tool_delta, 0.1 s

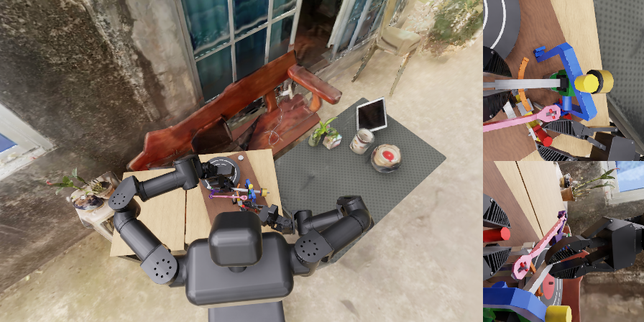R -13 1180 394, -87 17 47, 49 10 87, 21. L -75 1151 481, 51 86 -6, -10 0 -99, 15. Camera 1300, -2 87 49, 100 2 0

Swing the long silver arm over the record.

R500500500500500500499 L500494499498500504499
